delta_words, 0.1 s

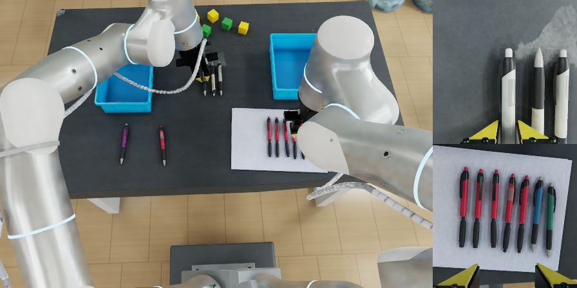R 252 824 374, 0 100 0, 100 0 4, 44. L -28 947 637, 24 97 1, 97 -24 4, 10. Camera 967, 1 92 38, 100 -1 0

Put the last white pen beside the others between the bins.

R right 0 open 1 L right 2 down 2 away 2 tipaway 0 close 10
